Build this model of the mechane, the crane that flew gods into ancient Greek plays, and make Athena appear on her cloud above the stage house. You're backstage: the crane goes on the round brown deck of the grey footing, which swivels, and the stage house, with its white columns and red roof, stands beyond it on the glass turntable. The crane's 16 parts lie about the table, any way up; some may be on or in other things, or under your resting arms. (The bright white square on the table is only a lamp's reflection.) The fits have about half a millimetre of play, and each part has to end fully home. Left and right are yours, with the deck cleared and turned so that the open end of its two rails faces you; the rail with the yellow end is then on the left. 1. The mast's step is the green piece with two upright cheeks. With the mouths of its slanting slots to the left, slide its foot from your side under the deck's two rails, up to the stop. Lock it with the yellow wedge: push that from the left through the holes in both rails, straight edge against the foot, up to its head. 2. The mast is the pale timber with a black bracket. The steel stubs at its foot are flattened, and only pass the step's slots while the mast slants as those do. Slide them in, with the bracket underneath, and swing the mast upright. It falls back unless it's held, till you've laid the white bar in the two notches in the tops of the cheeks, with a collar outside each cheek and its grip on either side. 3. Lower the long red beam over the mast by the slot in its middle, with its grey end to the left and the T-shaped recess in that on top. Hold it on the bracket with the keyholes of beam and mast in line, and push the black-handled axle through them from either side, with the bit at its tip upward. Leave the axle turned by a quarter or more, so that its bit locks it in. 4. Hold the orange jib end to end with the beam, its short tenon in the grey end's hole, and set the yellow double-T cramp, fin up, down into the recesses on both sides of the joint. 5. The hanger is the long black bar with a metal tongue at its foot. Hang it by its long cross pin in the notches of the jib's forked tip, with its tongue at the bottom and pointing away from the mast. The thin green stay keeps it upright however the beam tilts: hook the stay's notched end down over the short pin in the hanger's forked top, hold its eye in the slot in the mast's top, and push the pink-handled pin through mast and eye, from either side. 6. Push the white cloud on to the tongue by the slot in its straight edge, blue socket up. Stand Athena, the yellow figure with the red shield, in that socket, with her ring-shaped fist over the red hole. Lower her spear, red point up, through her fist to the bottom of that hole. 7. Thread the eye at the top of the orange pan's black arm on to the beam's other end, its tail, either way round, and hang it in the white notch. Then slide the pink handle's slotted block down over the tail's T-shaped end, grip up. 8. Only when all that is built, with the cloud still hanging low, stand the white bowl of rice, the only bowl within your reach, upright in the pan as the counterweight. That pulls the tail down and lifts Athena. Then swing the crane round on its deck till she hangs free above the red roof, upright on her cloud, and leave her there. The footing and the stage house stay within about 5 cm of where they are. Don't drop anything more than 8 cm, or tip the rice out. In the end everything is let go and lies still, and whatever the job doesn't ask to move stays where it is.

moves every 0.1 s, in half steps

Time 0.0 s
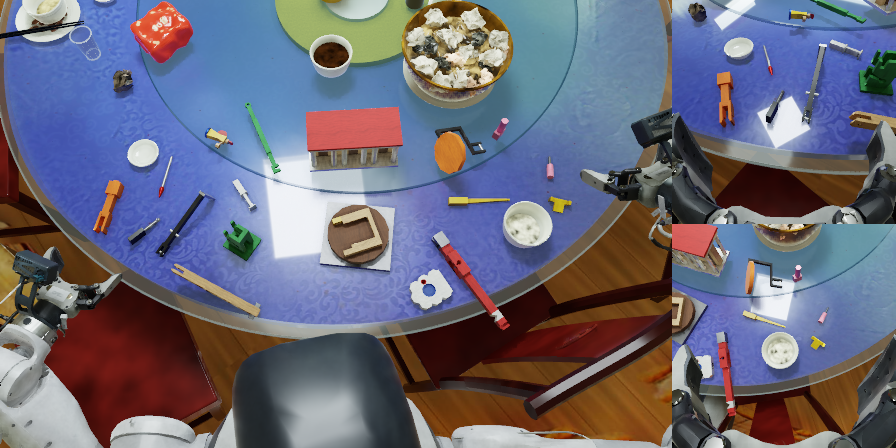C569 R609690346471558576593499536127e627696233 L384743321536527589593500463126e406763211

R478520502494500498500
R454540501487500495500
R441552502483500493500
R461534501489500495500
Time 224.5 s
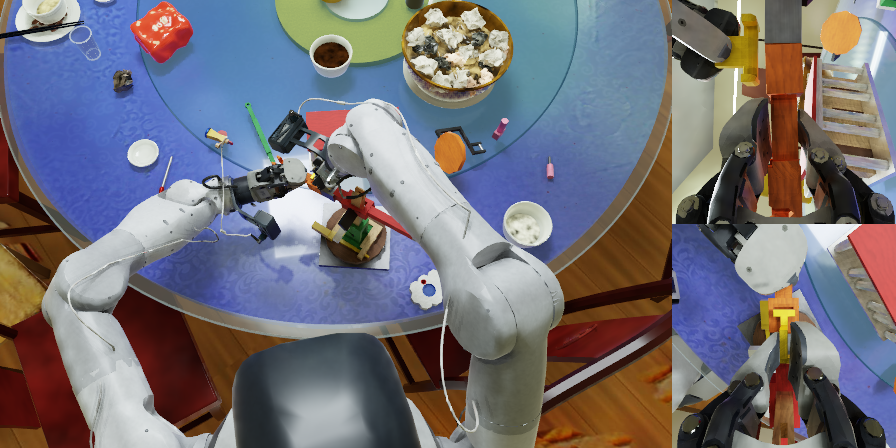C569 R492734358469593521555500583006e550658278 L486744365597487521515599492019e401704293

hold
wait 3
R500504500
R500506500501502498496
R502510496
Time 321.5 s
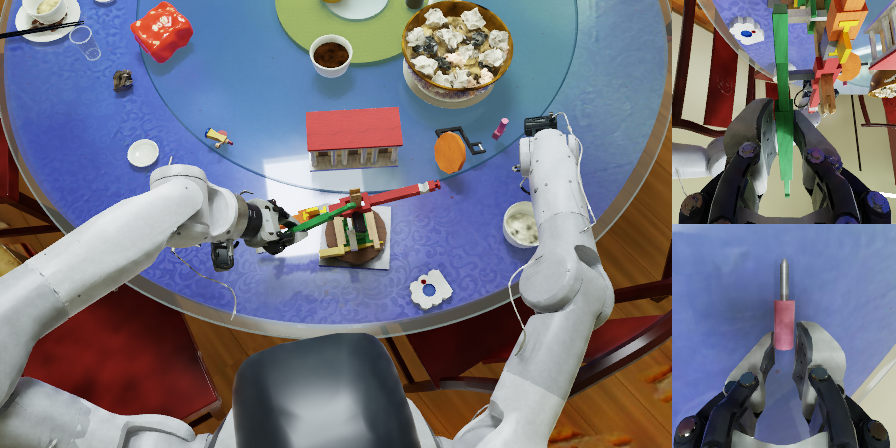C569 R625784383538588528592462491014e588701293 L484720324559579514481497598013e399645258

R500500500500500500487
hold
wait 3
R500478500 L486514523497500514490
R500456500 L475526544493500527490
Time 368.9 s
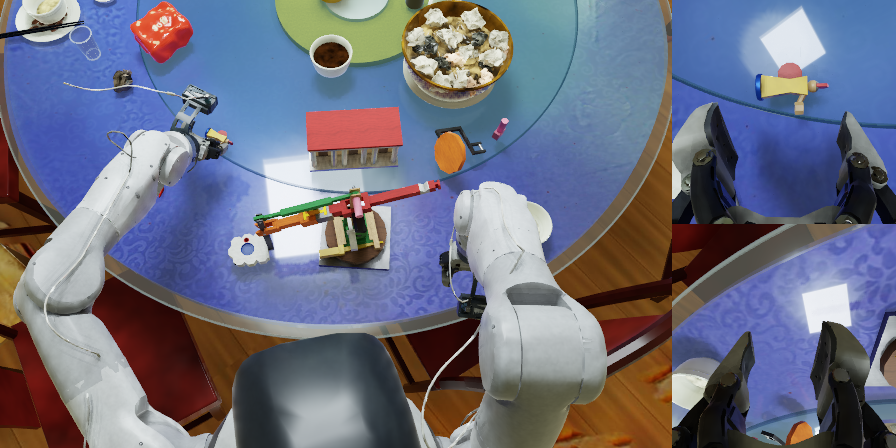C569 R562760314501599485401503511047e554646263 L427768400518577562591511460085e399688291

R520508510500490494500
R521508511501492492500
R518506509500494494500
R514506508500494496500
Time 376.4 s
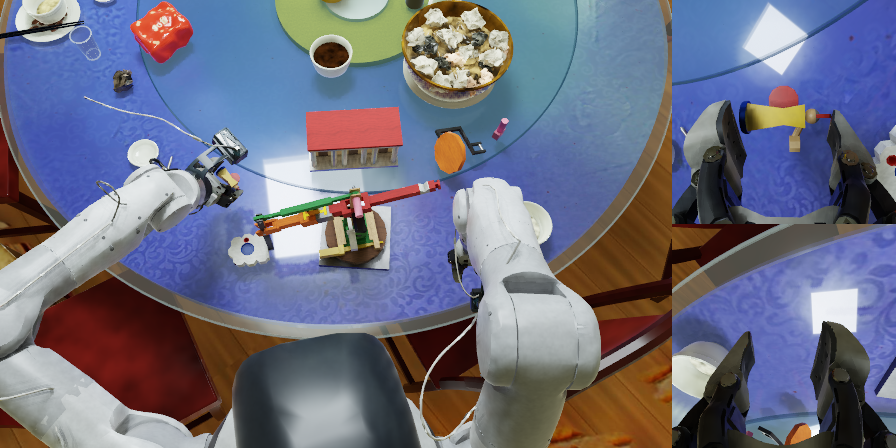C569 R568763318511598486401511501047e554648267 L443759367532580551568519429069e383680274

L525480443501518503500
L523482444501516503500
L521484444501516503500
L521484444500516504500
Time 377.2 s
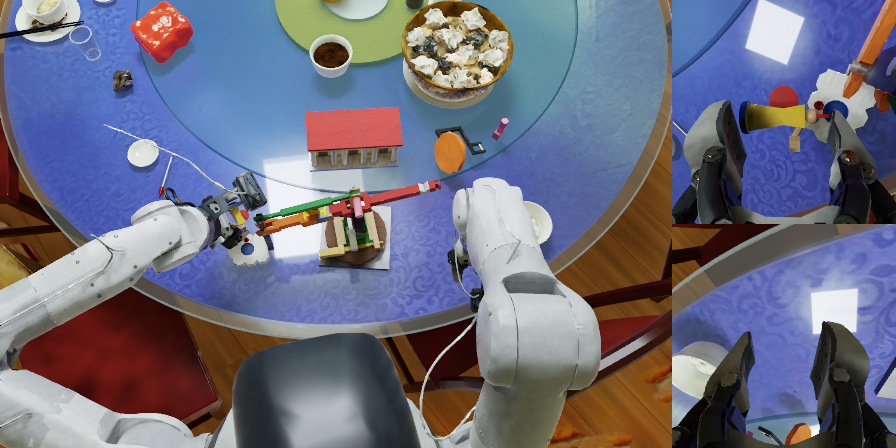C569 R568763318511598486401511501047e554648267 L450755344529584547549529418069e376679264

L523484444508508527500
L520484446508508529500
L521484444508508529500
L518484445509508530500
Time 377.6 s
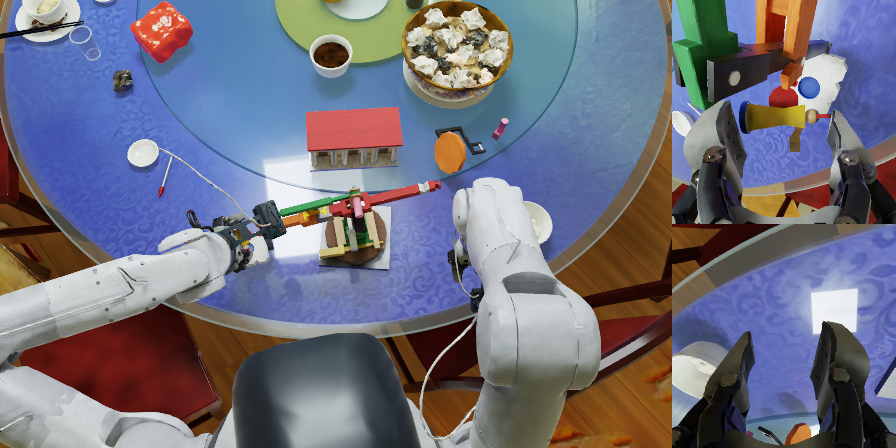C569 R568763318511598486401511501047e554648267 L453752332512586550538542418069e380674266

L523484444508506527500
L526486446509504525500e539476536
L541494458505504513500e538488539
L557504467500506500500
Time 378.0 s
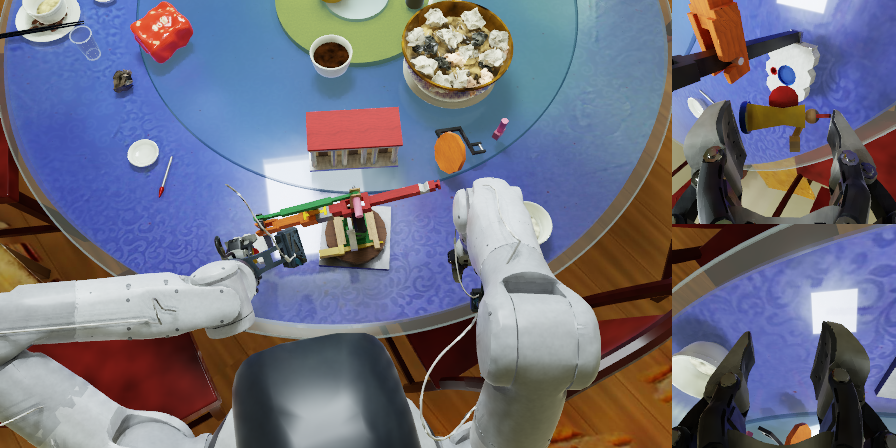C569 R568763318511598486401511501047e554648267 L459751322502585553530550419069e386669272

L558512479499508493500
L560516486497512490500
L559518487495512487500
L560518490495510485500
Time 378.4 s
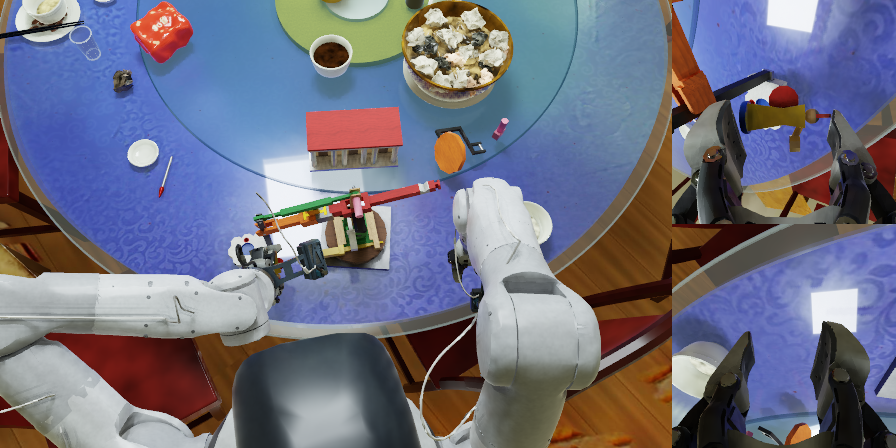C569 R568763318511598486401511501047e554648267 L471755319512585551528546416069e391671278

L559520492495510485500e510532528
L561520495493512484500e508538527
L562520495492512482500
L561520495494512482500
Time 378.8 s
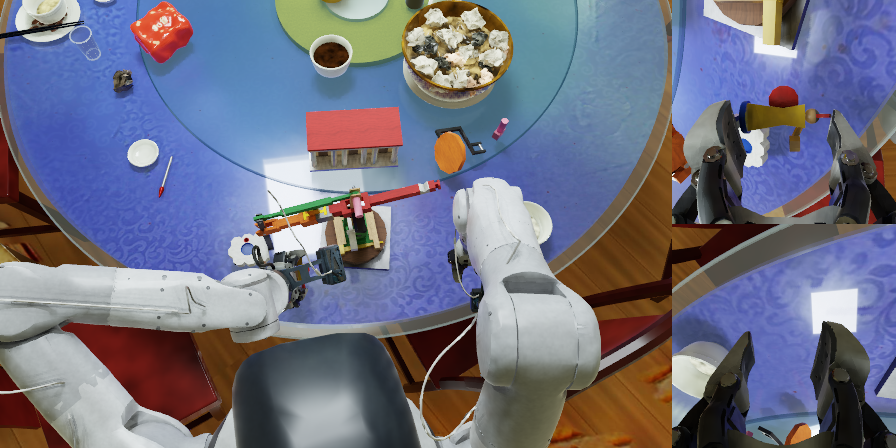C569 R568763318511598486401511501047e554648267 L483759317526585545525539411069e393677283

L559520494494512482500
L559520494494510482500
L558520496495510485500
L559522494495512485500
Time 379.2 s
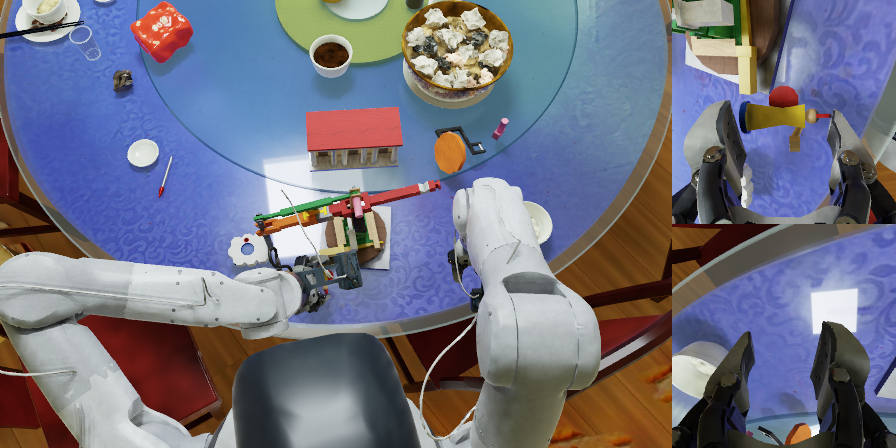C569 R568763318511598486401511501047e554648267 L495764315540583539522533408069e397682288

L560520496494512482500e511546520
L558520496494512482500e511552520
L561520495492510482500
L561522495493510484500
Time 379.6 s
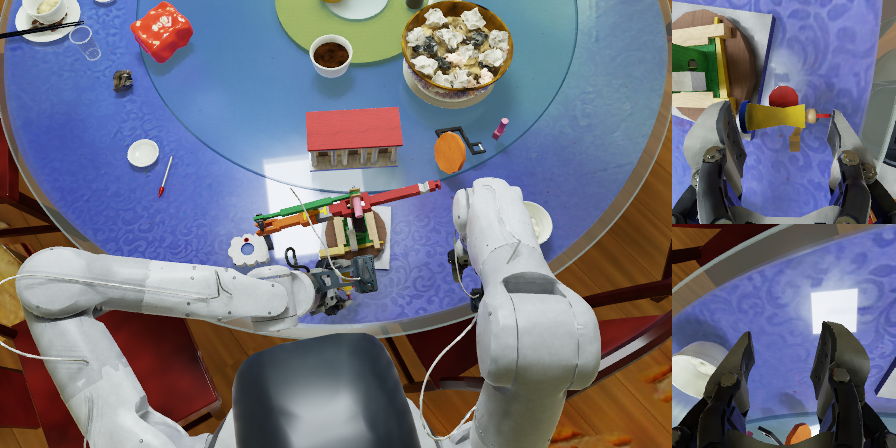C569 R568763318511598486401511501047e554648267 L507768314553579531517526405069e400691291

L558520496493512484500
L559520494494512482500
L557520498494510482500
L559522494493512484500e523552514
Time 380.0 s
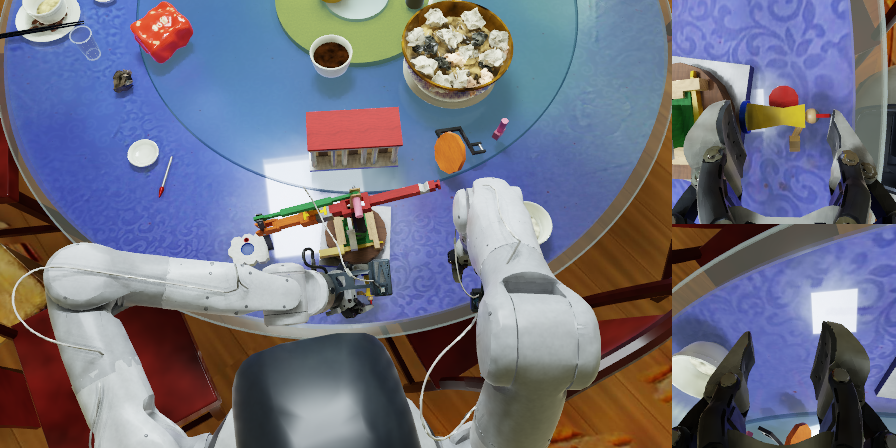C569 R568763318511598486401511501047e554648267 L519773312564573522511520403069e405698295

L560520496494510482500e523554512
L558518496494508482500
L535512499497506490500
L528510501497506492500
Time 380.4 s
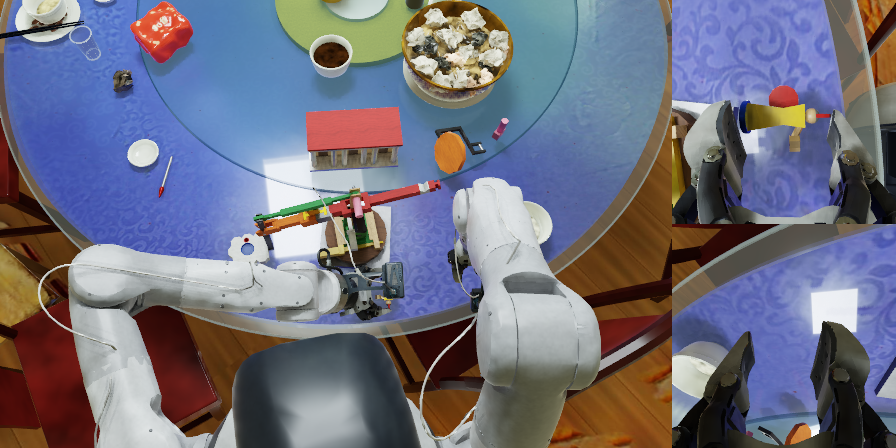C569 R568763318511598486401511501047e554648267 L528776311572567516506516402069e409705297

L532510502497506492500
L532510500497504492500
L526506500499504493500
L514502502
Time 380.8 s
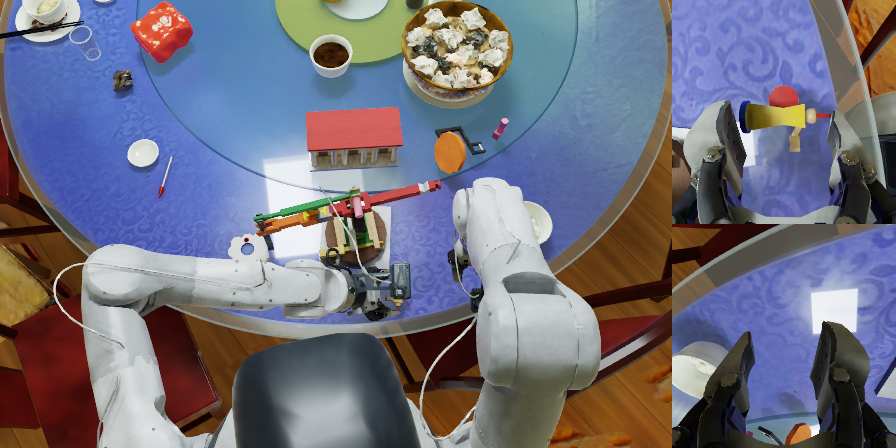C569 R568763318511598486401511501047e554648267 L533778310576564512503514401069e412709297

L512502503500502496500e503518499
L514502502e504520500
L516502502498502495500
L516500502498502495500
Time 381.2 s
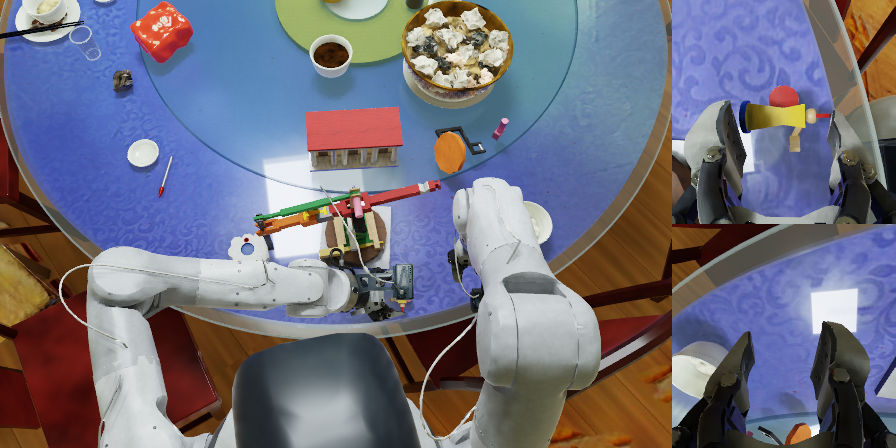C569 R568763318511598486401511501047e554648267 L535779310578562510502513401069e413711297

L514502503500502496500
L515500500
L510500502499500497500
L506498502
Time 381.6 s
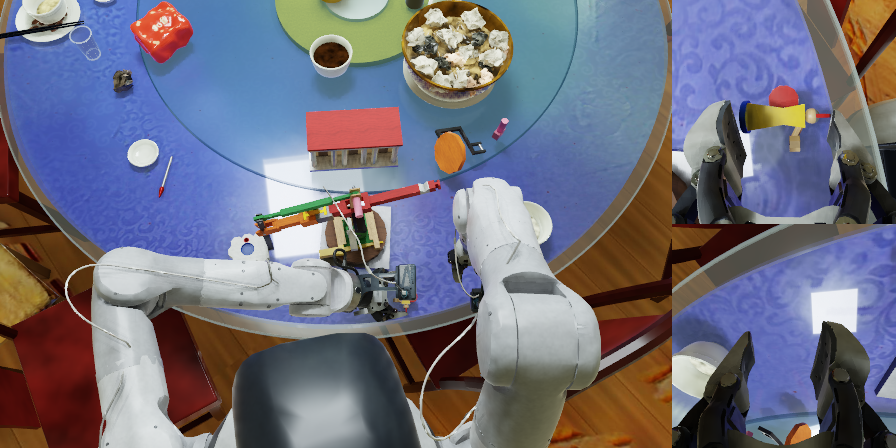C569 R568763318511598486401511501047e554648267 L537780309579561509501512401069e414713298

L503498503
L503496503
L503496503
L503496503
L503498503
hold
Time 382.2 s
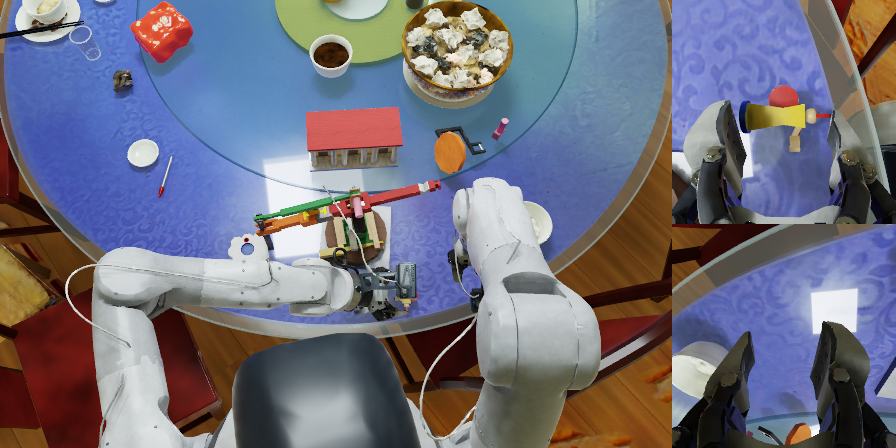C569 R568763318511598486401511501047e554648267 L537779310579561509502512401069e415713298

hold
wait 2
L500504500
L500510500
L498510499
